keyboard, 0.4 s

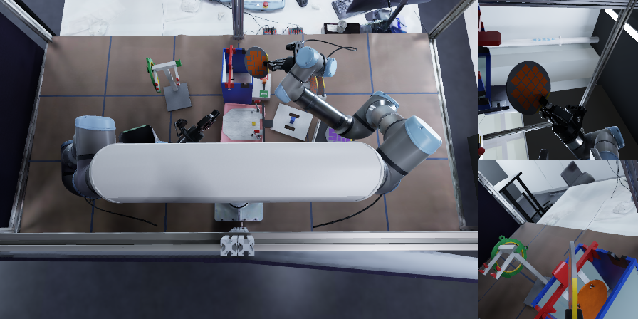R 115 1223 718, -77 53 37, 63 50 59, 5. L -118 1262 493, 72 -29 64, -14 -95 -27, 42. Camera 1607, -1 98 21, 100 1 0

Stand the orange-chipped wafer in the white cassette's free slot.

R> x5
